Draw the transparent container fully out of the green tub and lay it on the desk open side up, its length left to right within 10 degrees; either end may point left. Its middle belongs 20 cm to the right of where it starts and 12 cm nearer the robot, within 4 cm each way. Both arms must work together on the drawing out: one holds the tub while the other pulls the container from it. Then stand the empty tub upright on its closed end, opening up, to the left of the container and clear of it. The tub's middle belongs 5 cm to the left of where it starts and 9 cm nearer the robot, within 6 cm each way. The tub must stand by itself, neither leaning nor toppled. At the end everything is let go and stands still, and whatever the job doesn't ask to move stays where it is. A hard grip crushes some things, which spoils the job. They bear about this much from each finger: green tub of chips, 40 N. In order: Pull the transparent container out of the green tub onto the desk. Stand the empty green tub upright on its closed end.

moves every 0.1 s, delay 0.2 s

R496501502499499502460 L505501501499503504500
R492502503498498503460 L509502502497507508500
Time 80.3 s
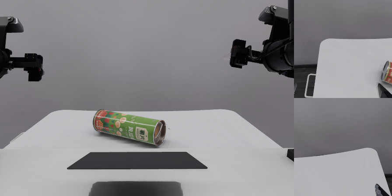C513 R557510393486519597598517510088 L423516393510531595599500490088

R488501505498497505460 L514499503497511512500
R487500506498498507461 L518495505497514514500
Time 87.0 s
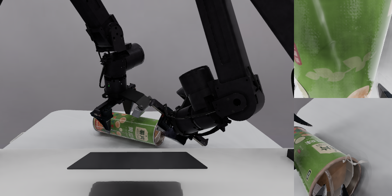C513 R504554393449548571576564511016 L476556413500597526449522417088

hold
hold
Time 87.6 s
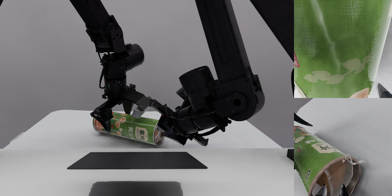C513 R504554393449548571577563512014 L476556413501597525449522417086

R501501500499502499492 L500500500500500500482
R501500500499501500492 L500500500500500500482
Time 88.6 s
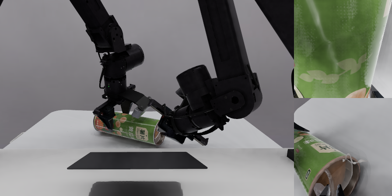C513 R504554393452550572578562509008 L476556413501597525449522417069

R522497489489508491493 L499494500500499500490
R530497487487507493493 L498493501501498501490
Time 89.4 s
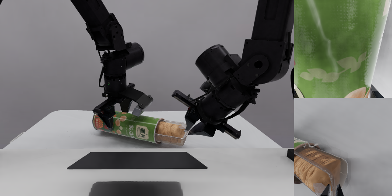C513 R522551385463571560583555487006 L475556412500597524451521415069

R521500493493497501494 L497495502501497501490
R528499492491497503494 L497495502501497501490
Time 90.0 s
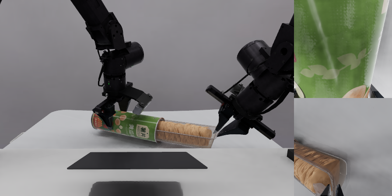C513 R539551381457578545579557477006 L474555413499597525456522413069

R527498493492493506495 L498496501500497500490
R522497494492493506495 L498496501500497500490
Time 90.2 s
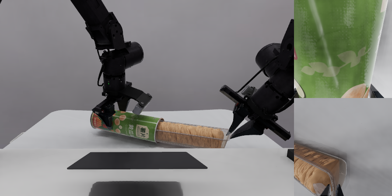C513 R546551379454580539578557473006 L474555413498597525457522412069

R512496495495493506495 L498496501501497500490
R508495497497494506494 L499496502
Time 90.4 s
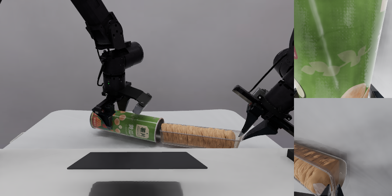C513 R552551378453582532577556470006 L474555413497597525459521412069

R507495498498495506495 L499496502501498500490
R505495500499496506494 L499496502
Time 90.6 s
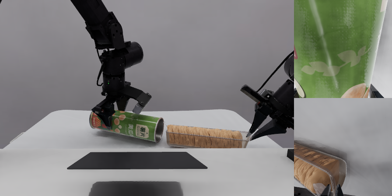C513 R556551377451583527577556469006 L473555413497597525460521411069

R499496500501491505495 L499497501
R495496501502487505494 L500498501
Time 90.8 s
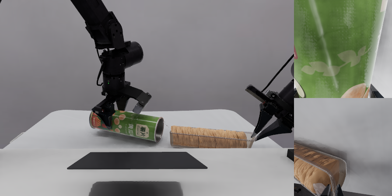C513 R558551377450583524577556469006 L473554413497597525460521411069

R494497501502482504495
R494499501502479504495
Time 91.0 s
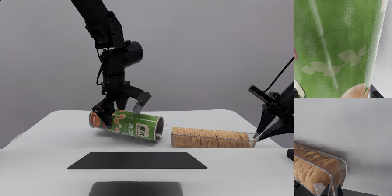C513 R559551377448583520578556473006 L473554413497597525461522411069

R494502500502479503494
R495504499501479503495
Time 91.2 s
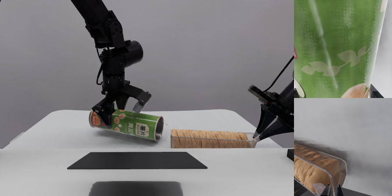C513 R559552377445582514580557482006 L473554413496597525461522411069

R496503498501485502494
R497503498501492502494
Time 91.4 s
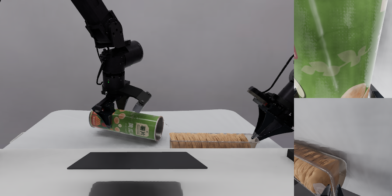C513 R558553377443582508582557493006 L473554413496597525461522411069

R497505498500496501494
R498504499
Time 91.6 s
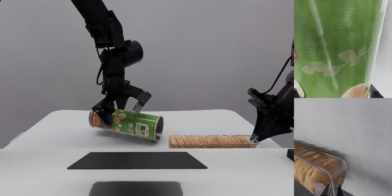C513 R558553377442581504581558500006 L473554413496597525461522411069

hold
hold
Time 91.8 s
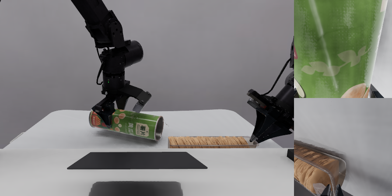C513 R557554377441581502581559501006 L473554413496597525461522411069

hold
hold
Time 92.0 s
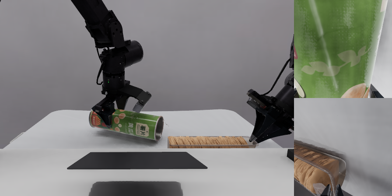C513 R557554377441581502581559501006 L473554413496597525461522411069

hold
hold
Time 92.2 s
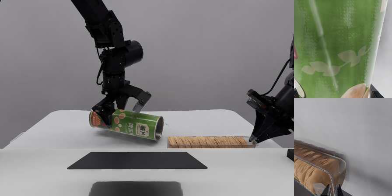C513 R557554377441581502581559501006 L473554413496597525461522411069

hold
hold
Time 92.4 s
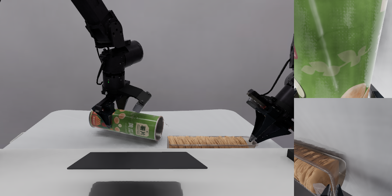C513 R557554377440580502580560501006 L473554413496597525461522411069

hold
R501501499500500500540 L500497499498499495490
R501500499500500500540 L500494497497499491490
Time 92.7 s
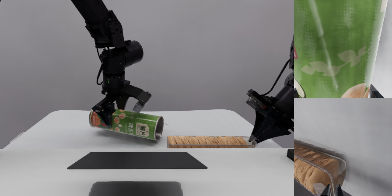C513 R557554377440580502580560502006 L473554413496597525461522411069

R503494500500500500540 L501492494495499485490
R505488501500501502540 L502491492493499482490
